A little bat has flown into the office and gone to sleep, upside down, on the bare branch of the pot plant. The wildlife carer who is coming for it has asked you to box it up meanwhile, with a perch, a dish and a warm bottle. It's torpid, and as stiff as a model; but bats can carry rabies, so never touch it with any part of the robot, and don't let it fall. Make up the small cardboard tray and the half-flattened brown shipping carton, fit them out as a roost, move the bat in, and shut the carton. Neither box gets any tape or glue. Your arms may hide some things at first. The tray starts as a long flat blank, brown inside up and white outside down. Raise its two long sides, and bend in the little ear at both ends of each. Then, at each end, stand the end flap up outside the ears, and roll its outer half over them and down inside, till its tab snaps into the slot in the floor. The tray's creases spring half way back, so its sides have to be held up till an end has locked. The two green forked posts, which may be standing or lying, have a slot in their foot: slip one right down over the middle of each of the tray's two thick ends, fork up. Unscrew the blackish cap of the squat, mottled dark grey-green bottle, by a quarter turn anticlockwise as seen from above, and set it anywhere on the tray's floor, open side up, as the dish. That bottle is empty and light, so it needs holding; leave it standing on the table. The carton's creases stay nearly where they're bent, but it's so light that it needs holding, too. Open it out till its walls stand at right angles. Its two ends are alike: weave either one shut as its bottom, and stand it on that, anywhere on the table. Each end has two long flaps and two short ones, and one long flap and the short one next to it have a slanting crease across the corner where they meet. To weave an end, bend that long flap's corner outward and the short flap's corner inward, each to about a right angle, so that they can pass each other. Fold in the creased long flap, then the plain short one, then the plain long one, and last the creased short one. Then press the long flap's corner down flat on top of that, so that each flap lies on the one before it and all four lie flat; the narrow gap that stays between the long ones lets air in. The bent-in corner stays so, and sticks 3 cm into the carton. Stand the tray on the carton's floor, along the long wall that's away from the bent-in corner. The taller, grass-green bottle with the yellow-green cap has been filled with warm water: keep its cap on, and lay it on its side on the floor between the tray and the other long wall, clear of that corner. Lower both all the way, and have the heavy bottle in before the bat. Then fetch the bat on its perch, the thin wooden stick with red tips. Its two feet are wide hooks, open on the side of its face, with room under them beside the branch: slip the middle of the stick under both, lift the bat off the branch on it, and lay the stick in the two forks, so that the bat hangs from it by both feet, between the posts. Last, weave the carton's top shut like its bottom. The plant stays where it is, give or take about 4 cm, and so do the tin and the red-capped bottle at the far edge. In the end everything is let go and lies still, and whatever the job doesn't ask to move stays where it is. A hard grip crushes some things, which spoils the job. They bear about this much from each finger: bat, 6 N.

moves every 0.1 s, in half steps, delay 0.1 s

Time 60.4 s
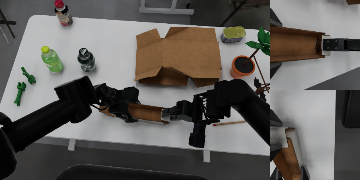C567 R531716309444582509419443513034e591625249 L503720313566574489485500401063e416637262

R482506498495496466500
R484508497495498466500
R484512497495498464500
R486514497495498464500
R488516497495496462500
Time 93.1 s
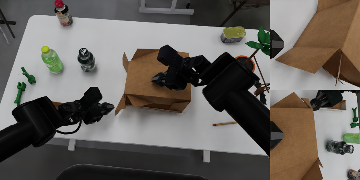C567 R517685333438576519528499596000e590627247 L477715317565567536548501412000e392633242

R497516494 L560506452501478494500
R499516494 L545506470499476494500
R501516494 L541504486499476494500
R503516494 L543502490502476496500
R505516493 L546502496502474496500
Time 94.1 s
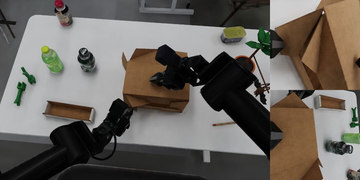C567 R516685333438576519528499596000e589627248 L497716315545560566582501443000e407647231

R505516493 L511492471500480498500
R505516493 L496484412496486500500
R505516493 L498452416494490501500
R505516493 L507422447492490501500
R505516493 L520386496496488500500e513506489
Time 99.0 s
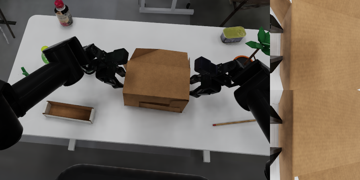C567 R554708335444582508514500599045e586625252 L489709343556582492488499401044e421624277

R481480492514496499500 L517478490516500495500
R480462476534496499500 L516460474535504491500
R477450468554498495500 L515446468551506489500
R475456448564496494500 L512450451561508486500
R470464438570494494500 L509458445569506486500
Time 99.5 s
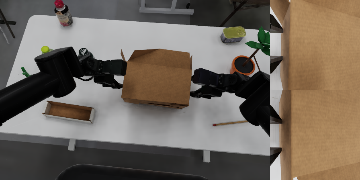C567 R554700334450579535514468594045e601625237 L488701342558579519488532406045e406623270

R472480432570496494500 L508474433571508485500
R472490430570496494500 L508484429569508488500
R471502428568494494500 L507498425567506488500
R471512426568494492500e492528434 L507506425567504488500e488538435
R471524428566494492500e473544448 L505520423565504488500e509550441
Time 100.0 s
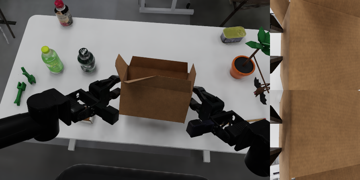C567 R552693323456542579507413549045e611626215 L487694332565543563492586450045e391626254

R470534432564496494500 L505528427563504486500
R471544442552498495500 L506540439553502489500
R471552450542498494500 L507548449543502492500
R477542472522496498500 L511536467522502496500
R479534486 L512528483
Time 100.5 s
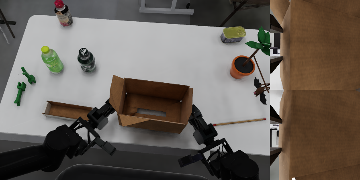C567 R550700311457501590499400500045e602636208 L485700320568502574499600499045e398637245

R482516496 L511510491
R483516493 L509510491
R501508490 L491504495
R519500488 L474496498
R537466489484498501500 L432488508498500504500
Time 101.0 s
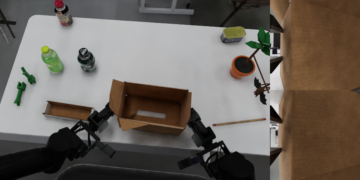C567 R550703310455499589501400499045e601636209 L484703319568501573499600500045e398637244

R552436493470500501500 L399480517497498510500
R526392500452500506500 L368484532492494539500
R494370501435500510500 L357490539484490566500
R476348504435498512494 L353484542485488574500e418402485
R476348506435496510494 L355484539484488572500e439412488
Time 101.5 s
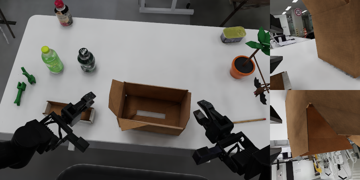C567 R554683309455536582507410543044e617618204 L456703325560531574466593488045e382622243

R442394527435496510493 L355486541482488572500
R408434551436498508500e459574578 L357484543482488572500
R400488549447500513500e436602590 L360480547484488572500
R420520544459500514500 L363484543484490572500
R462528524476500506500 L364484547484490572500
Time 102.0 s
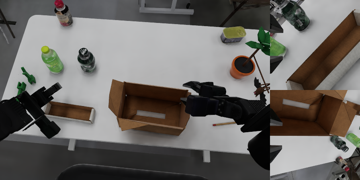C567 R539669315450572548512451586037e615618216 L418702334515572568417547468045e373606244

R483506512 L360484547482488572500
R496502500 L398500550489492551500
R496504498 L436518552495496531500
R496504498 L473518529497498514500
R498502498 L495504512e506514501
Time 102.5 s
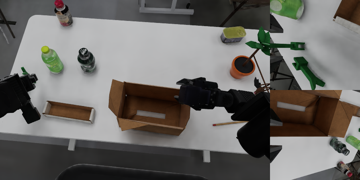C567 R536671318449574544513456589037e611622221 L391704344474577559409500460045e376606250

Le501508494
L500502498
L500504496
hold
hold
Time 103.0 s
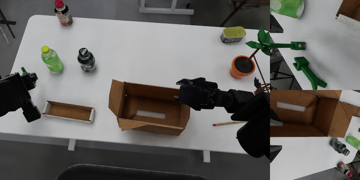C567 R536671318449574544513456589037e610623222 L391704344473577558409499460045e377609251

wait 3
R483522516502500500492 L491516515500502500500
R469544529502500500492 L482532528500504500500
R461556534500498500488 L481540534500502500489
R463554538500498500492 L485544534500500500489
R480532524500500500473 L494526521500500500473
R495510509500502500476 L501508506500500500478
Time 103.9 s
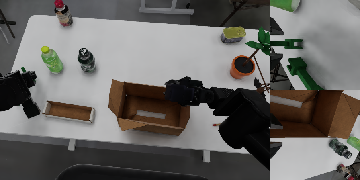C567 R528682324448573543512456589019e604629227 L387712351475576559408500461032e382614254

R505500506502502498488 L500500500500500500486
hold
hold
hold
hold
L500500500500500500486
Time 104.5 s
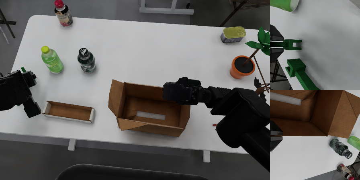C567 R527682325448573544512456589003e603629228 L387713351475576559408500461014e383614255

L500500500500500500486
L500500500500500500491
L500500500500500500491
L500500500500500500491
R501498508472500505498
R501494516444500507498
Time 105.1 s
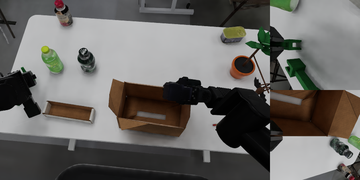C567 R528682325448575541512459590003e601629230 L387713351475576559408500461010e382614254

R502492526437500510498 L515464493500504500491
R503494528437500510498 L531428483500508500491
R503498530436502508498 L567426464500518500491
R501500530438502508498 L598442447500524500491
R501504530438502508498 L616456433500526498491
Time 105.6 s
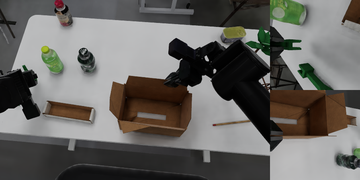C567 R528681329441581494513517598003e588623252 L397701346479576561405499469010e377607251

R503506528436502508498 L614460429500526500491
R500504518466502505518 L616470427498528500491
R498500504486502501518e458478524 L620480427498528498491
R523468510502504500514 L620500425498526498491
R550436518508506501500 L622514425498526500491
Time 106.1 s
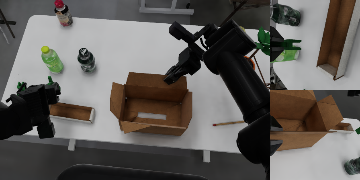C567 R529682333438573470513546588018e570614266 L427693329494576564400499492010e374604247

R582420496527530508500 L626524424498526498491e522554498
R578420471541548512500 L626526424498528498491e528560497
R566444456533538509500e651536370 L574518449498516498491
R588458434537546509516e641538328 L551522465498510498491
R601474422543552510516 L546530472500510500491
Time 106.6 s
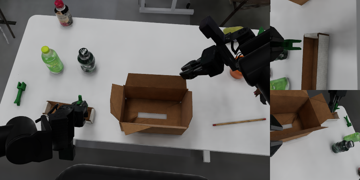C567 R542667331431572505535527590022e597618246 L452697314507576564401500511010e378614247

R606510412543554512525 L536526475498508500491
R602530410541554512517 L511512489
R583548420531548511526
R570554431527542508518
R536540453510520503511
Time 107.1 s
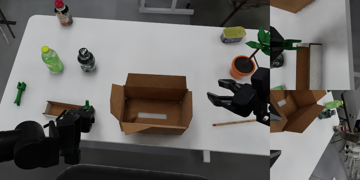C567 R565669316440552560571501570059e613623202 L457700311510577564401500515010e381617248

R510516479
R500492502
R498490504
R498490502
R498490502
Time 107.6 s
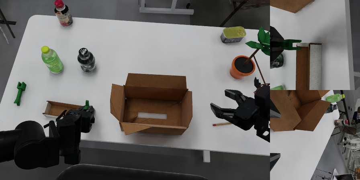C567 R568673312443551564575500566065e613623193 L457700311509577563401500515010e381617248

R500494502
hold
hold
L502506496
L503512492
L503518492
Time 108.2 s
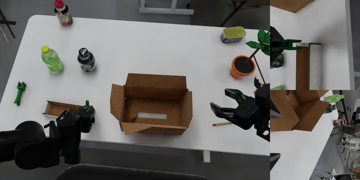C567 R568673312443550565575500566065e613623193 L457701311509576564401499515010e381618248

L501524494
L502526496
L502528496
L501528494
L501524494
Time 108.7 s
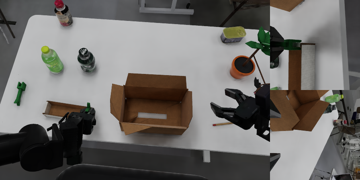C567 R568673312443550565575500566065e613623193 L457706311509576564401499515010e382620247

L502514496
L502506498
hold
hold
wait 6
L500502498500500500517
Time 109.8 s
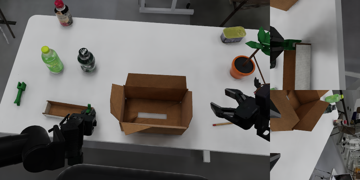C567 R568673312443550565575500566065e613623193 L457708311509576564401499515010e383621247

L500500498500500500517
L500500498500500500514
hold
hold
hold
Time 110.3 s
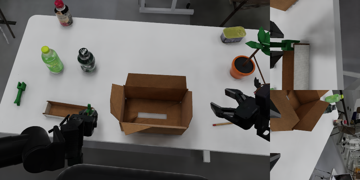C567 R568673312443550565575500566065e613623193 L457709310509577563401499515026e382621246

hold
L496460476500496496500
L490424453497492492500
L471416467491464473500
L455422494488438453500
L427456513487428449500
L407490521487428449500
